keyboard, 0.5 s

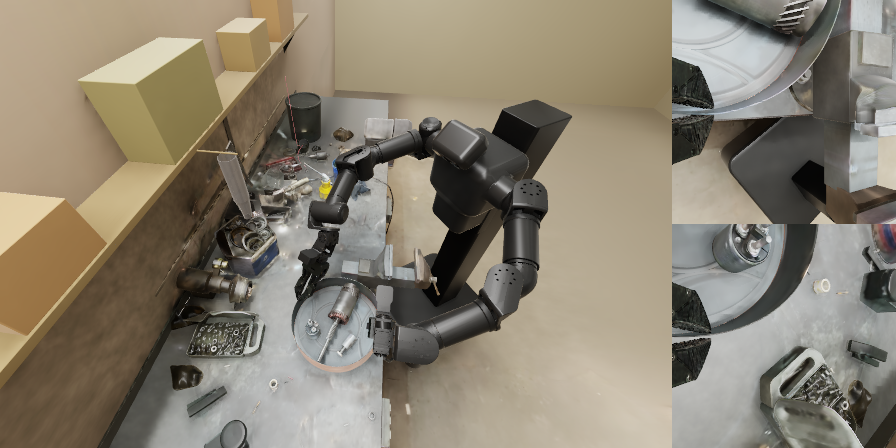R -130 950 503, -42 74 -52, -81 -6 58, 6. L 157 950 411, 15 85 51, 98 -6 -17, 5. Camera 1060, 0 74 68, 100 0 0

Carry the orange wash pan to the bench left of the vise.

R> f35 s1 x6 L> f35 s1 x5
